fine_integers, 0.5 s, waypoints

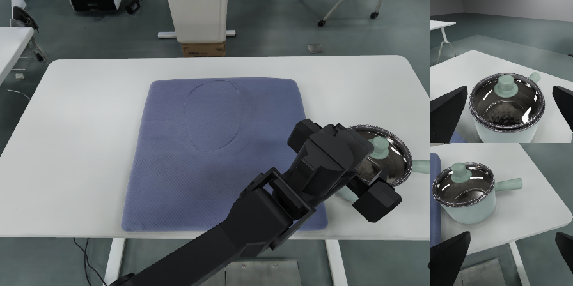R 199 -357 191, 74 -20 -64, -28 -96 -2, 86. L 353 -222 197, 58 -78 -23, -80 -60 0, 86. Camera 88 17 612, 56 3 -83, 2 -100 -3
19902,-35732,19077,27257,-4066,12902,8575,35278,-22179,19668,18854,-9477,14898,8600

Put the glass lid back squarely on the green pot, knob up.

done
